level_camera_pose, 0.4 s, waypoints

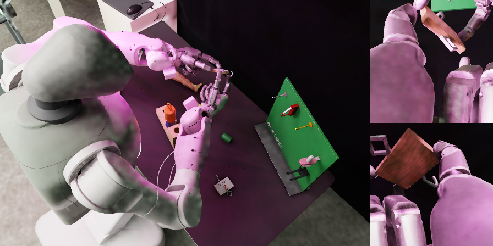R 136 876 735, 6 -70 71, -43 -66 -61, 63, tips -56 -60 201, -54 -138 201, -26 -78 97, -6 -81 91, 13 -87 80. L 105 879 752, 75 10 -65, 45 66 61, 81, tips -60 53 195, -64 151 194, -28 80 95, -8 83 91, 11 89 81. Camera 1156, 0 86 51, 100 0 0
R534719434506430571457434439063t500500500i500500500m500500500r500500500l500500500 L526720438575510435545566561081t500500500i500500500m500500500r500500500l500500500

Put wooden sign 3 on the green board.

R534719434506430571457434439021 L529720436574510434544566561081t500499500
